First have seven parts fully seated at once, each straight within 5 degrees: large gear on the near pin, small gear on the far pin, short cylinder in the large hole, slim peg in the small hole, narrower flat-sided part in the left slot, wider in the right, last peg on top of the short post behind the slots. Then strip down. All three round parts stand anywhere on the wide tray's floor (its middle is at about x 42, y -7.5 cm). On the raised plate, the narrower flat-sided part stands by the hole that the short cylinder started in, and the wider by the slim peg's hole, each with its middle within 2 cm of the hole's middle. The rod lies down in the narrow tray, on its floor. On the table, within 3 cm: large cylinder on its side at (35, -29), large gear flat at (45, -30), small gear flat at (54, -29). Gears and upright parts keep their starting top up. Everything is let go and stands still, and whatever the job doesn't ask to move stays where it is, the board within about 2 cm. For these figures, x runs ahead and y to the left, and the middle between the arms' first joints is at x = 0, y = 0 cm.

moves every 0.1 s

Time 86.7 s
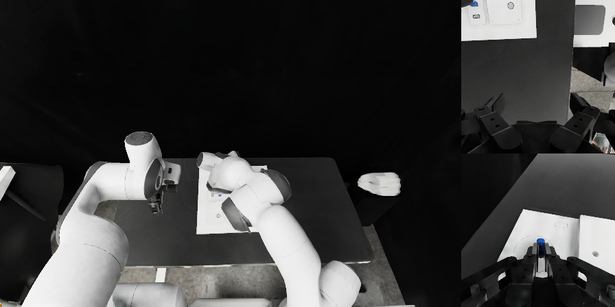C550 R535766443577560523529499404008e523658339 L442699358499600499501499400085e444614240

R499500501
hold
R501498499
R501497499
R501498498
R501498498
R500498498
R500498498
R500498498
R500498498
R500498498
R500499498
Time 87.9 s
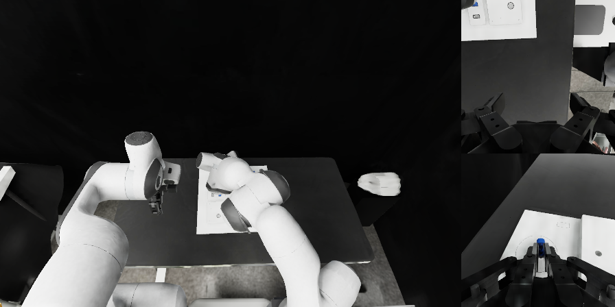C550 R535766444577559524529500404008e523659339 L442699358499600499501499400085e444614240

R500499498
R501500497
R501501497
R501501497
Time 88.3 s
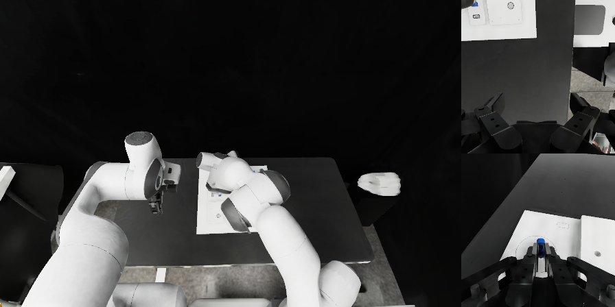C550 R535766444577559524529500404008e523658339 L442699358499600499501499400085e444614240

R500501498
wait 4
R500503501
R500505501
R500506501
R500507501
R499508502
R499508502
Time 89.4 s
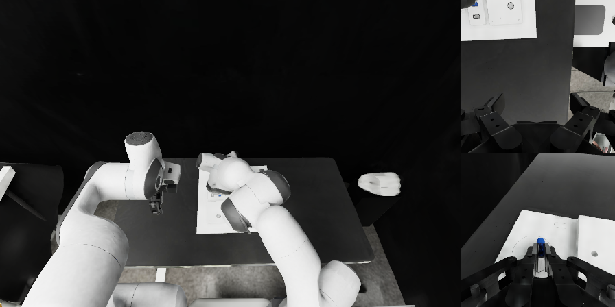C550 R535767443578559523529499404008e523658339 L442699358499600499501499400085e444614240

R498508503
R498509503
R498509503
R498509503
R498509503
R498509503
R498508503
R499506503
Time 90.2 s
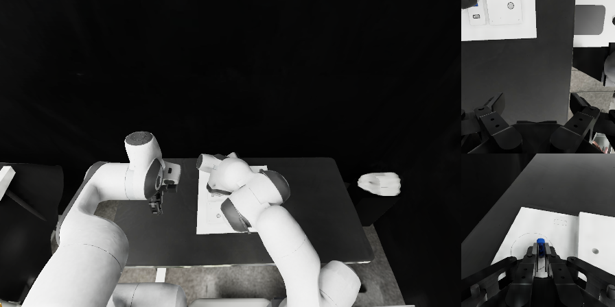C550 R535768442577559523529499404008e523658339 L442699358499600499501499400085e444614240

R499504504
R499503504
R499503504
R499503504
R499503504500500500517
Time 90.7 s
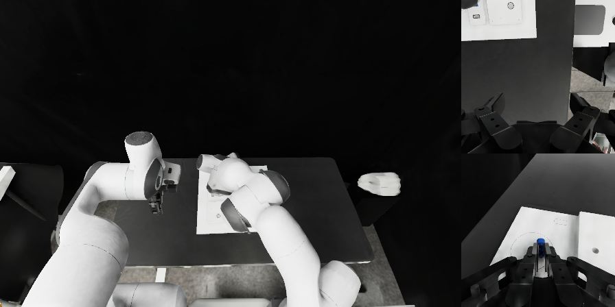C550 R535768442577559523529499404008e523659339 L442699358499600499501499400085e444614240

R499503504500500500517
R499503504500500500517
R499503504500500500507
R499502504
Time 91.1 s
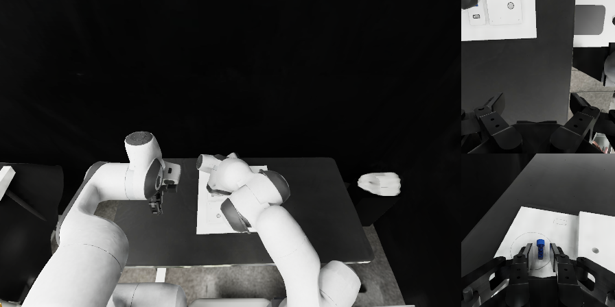C550 R535768442577559523529499404025e523659339 L442699358499600499501499400085e444614240

R499502504
R500502504
R500502503
R500502502
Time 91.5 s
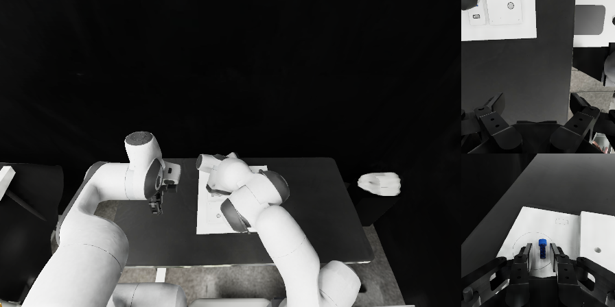C550 R535768443577559524529500404025e523659339 L442699358499600499501499400085e444614240

R501502501
R501502501
R501502501
R501502501
R501502500
R501502500
R501502500
R501502500
R501502500
R501502500
R501501499499500501509
R502499498499500501509
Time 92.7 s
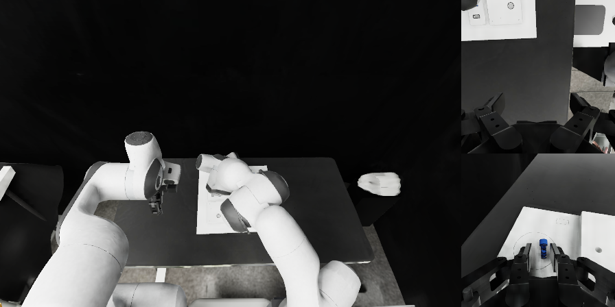C550 R535768444577559524529500404029e523660339 L442699358499600499501499400085e444614240

R502495497499500501508
R502490495
R502480495
R502470495
R503466495498500503500
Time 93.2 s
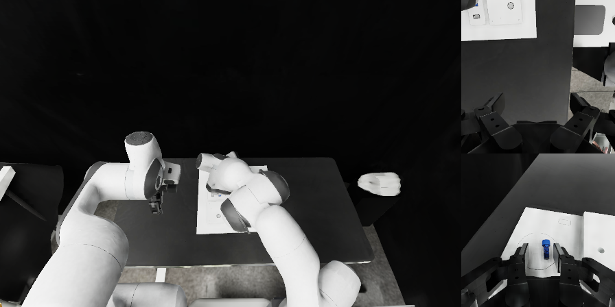C550 R534767445577559524530501404033e523659339 L442699358499600499501499400085e444614240

R504464494497500506500
R507468492495500511500
R509474488493500517500
R509481485491501523500
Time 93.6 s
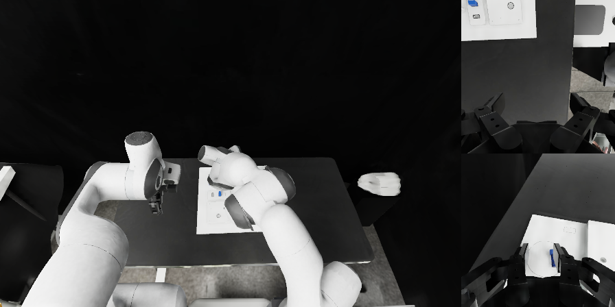C550 R535761448571566524530502405033e527654339 L442699358499600499501499400085e444614240

R510484483490501526500
R509485482490500527500
R507486481490500527500
R505488480491499527493
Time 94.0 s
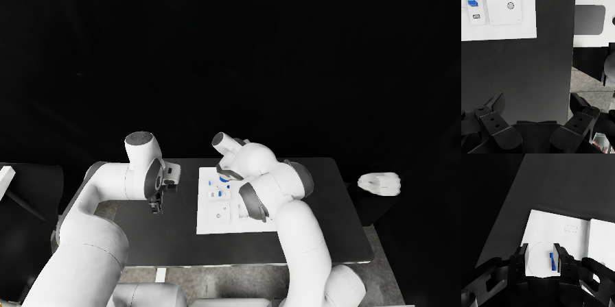C550 R538760449553583517528501404033e538646341 L442699358499600499501499400085e444614240

R504489480491499527493
R503490480491499527494
R503490481492499527500
R502490482492498527500
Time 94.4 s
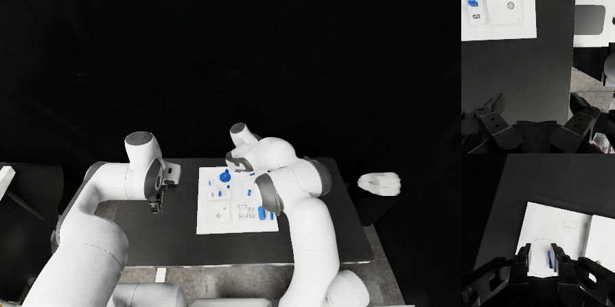C550 R540760448529595509527501404027e549642343 L442699358499600499501499400085e444614240

R501489483493498527500
R501489483493498527500
R500489483493498526500
R500489483493498526500
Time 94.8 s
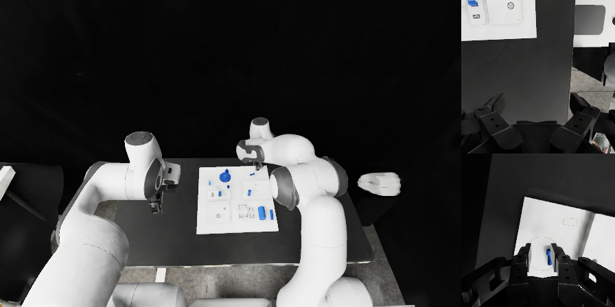C550 R542760448503600501526501403027e560641344 L442699358499600499501499400085e444614240

R499489484493498526500
R498489485493497526500
R497490486493497526500
R496492489493497526500
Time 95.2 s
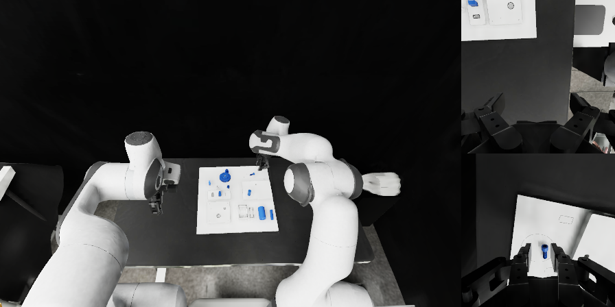C550 R545759447477597495525501403027e571642345 L442699358499600499501499400085e444614240

R495494492493497526500
R493497494493497527500
R492498496493497527500
R492500496493497528500
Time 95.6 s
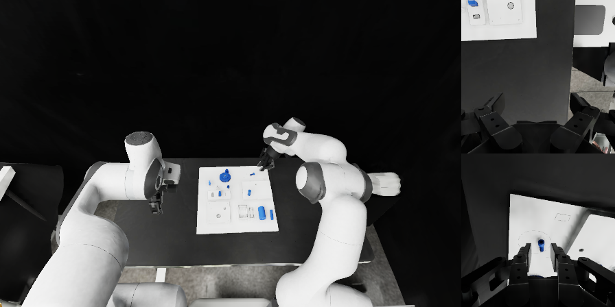C550 R547759446457590489524500403027e579646347 L442699358499600499501499400085e444614240

R491501497494496528500
R489503497495496523500
R486505498497497518500
R483504498498497513500
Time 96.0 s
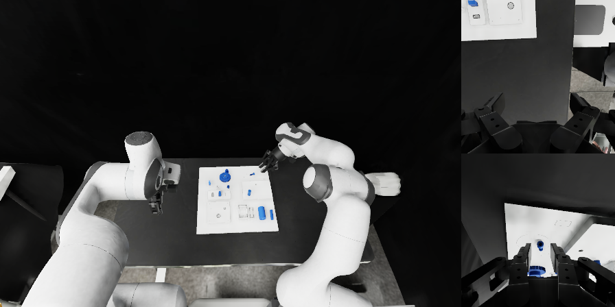C550 R549762446438577484524499403027e588656351 L442699358499600499501499400085e444614240

R481501496499496511500
R481498495499496508500
R482497494500496506500
R484497493500496504500
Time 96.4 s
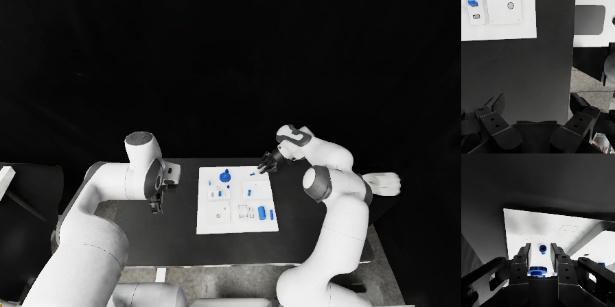C550 R547766447434573483524499403027e589661352 L442699358499600499501499400085e444614240

R485495493500496504500
R486494493500496503500
R487492494500496503500
R487492494500496503500
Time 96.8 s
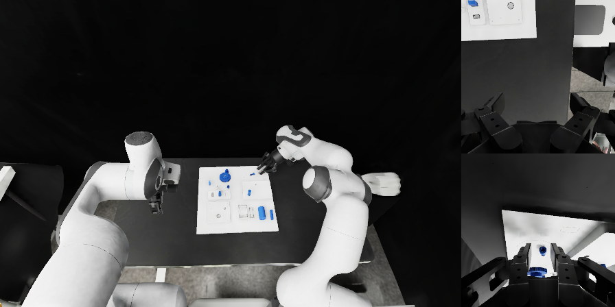C550 R546766446434573483524499403027e589661352 L442699358499600499501499400085e444614240

R487491494500496503500
R487491493500496503500
R489493494500497502500
R493495495
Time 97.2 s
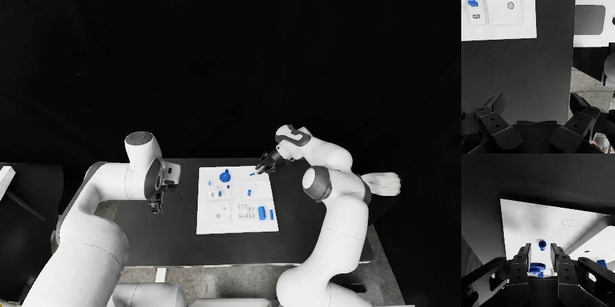C550 R544765446432571481526499404027e589661352 L442699358499600499501499400085e444614240

R497496496
R499497497
R501497497
R502498497
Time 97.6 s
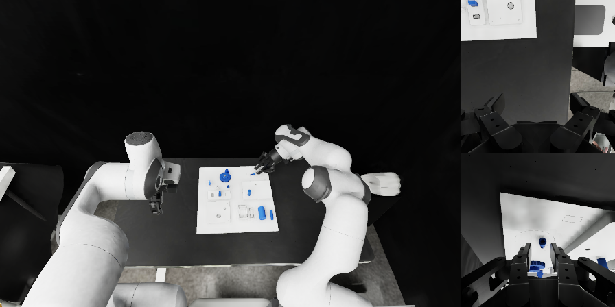C550 R543764445432571481527500404027e588661352 L442699358499600499501499400085e444614240

R502498497
R502499497
R502501496
R501501497
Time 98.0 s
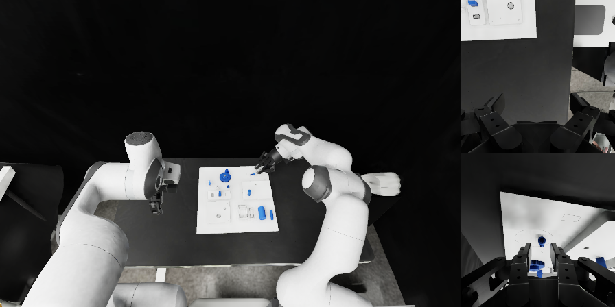C550 R543764445432571481527499404027e588660352 L442699358499600499501499400085e444614240

R500501498
hold
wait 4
R497504501501499500500
R494506500
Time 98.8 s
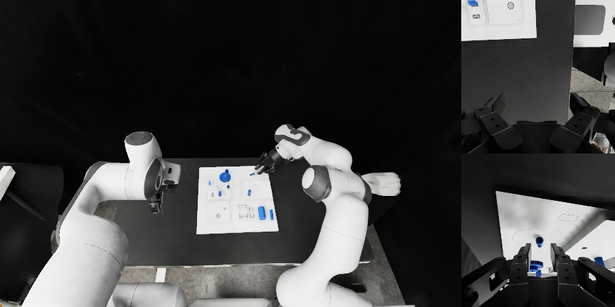C550 R543764444433571480528499404027e588660352 L442699358499600499501499400085e444614240

R492508500
R491510500
R492511501
R494510502
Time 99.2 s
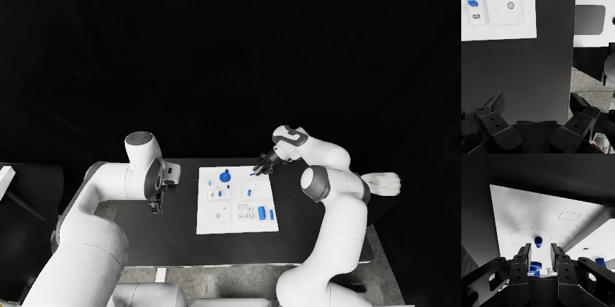C550 R541765443433571479529499404027e587660352 L442699358499600499501499400085e444614240

R495509502
R496509503
R496509503
R496509503
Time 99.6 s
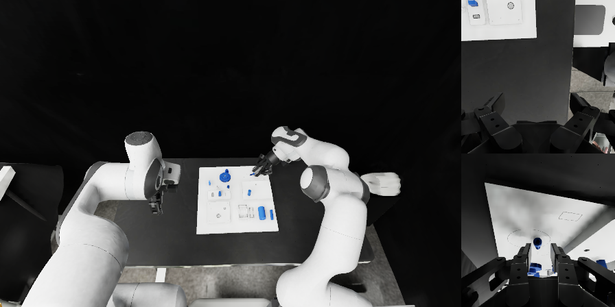C550 R540766443433571479529499404027e587660352 L442699358499600499501499400085e444614240

R497508504
R498507504
R498506505
R498506505
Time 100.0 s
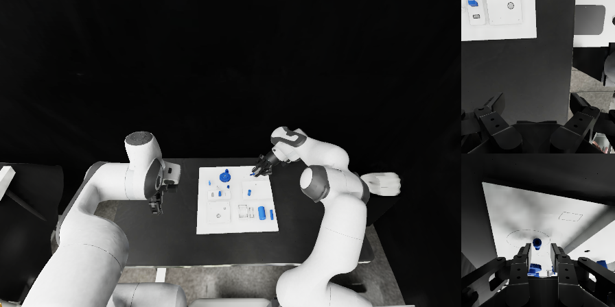C550 R539767442433571479529499404027e587660352 L442699358499600499501499400085e444614240

R498506505
R498506504
R499505503
R499503503
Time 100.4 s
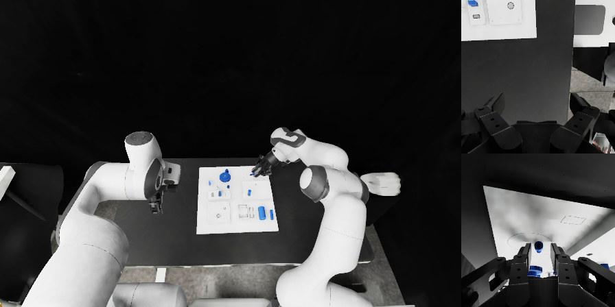C550 R539768443433572480528499404027e587660353 L442699358499600499501499400085e444614240

R499501503
R499499503
R499499503
R499500503
R499500503
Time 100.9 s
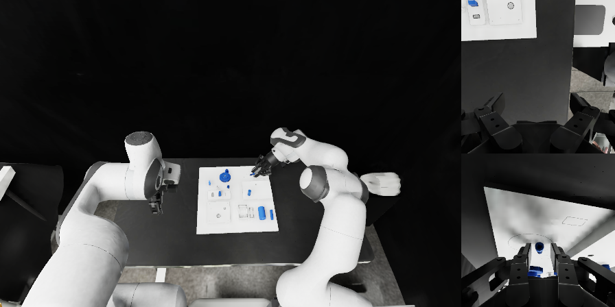C550 R539768443433572480528500404027e587661353 L442699358499600499501499400085e444614240

R500499502
hold
hold
hold
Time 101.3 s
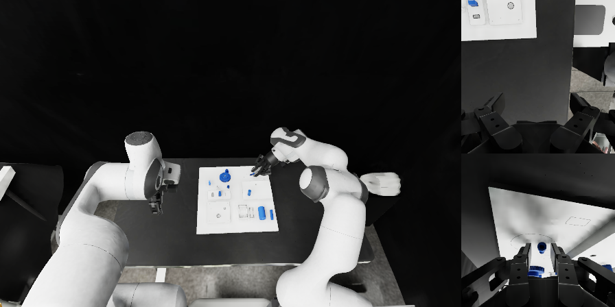C550 R539768444433571481528500404027e587661353 L442699358499600499501499400085e444614240

hold
hold
R501500499500499500473
R501500499500499500473
R501500499500499500475
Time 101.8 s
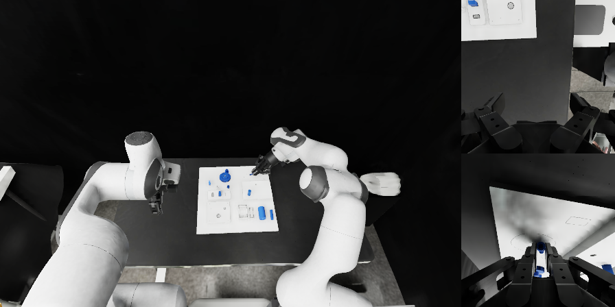C550 R539768444433571481528500404011e587661353 L442699358499600499501499400085e444614240

R500500498500499500489
R500500498500499500488
R500500498500499500488
hold
R501500498
R501500498
hold
R501496499
R501492499
R501483499
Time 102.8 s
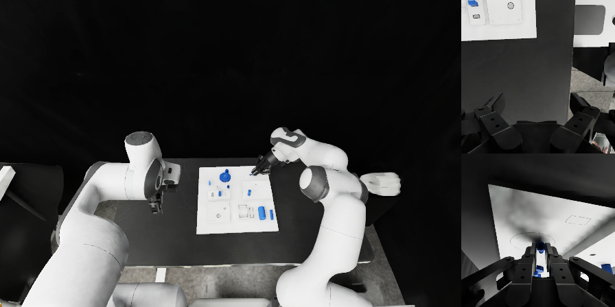C550 R538768444432571480529501404012e587661353 L442699358499600499501499400085e444614240

R501474499
R501470498503498494490
R500468497505497488490
R498473494508495481490
